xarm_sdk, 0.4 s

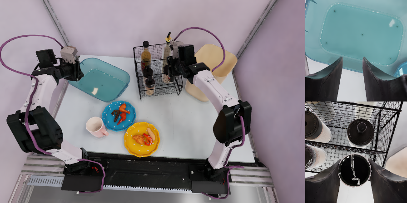R 484 -105 214, 75 30 -59, 37 -93 0, 39. L 431 386 206, 78 -20 -59, -24 -97 1, 30. Camera -114 -8 864, 51 0 -86, 4 -100 2
right.set_servo_cartesian([483.7, -105.5, 214.4, 179.6, -53.9, 22.3])
right.set_gripper_position(391)
left.set_servo_cartesian([431.2, 385.6, 206.4, 179.4, -54.0, -13.6])
left.set_gripper_position(302)

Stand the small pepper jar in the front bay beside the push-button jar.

right.set_servo_cartesian([484.4, -105.1, 158.9, 179.6, -53.9, 22.1])
right.set_gripper_position(291)
left.set_servo_cartesian([431.2, 385.5, 206.3, 179.3, -54.0, -13.5])
left.set_gripper_position(292)
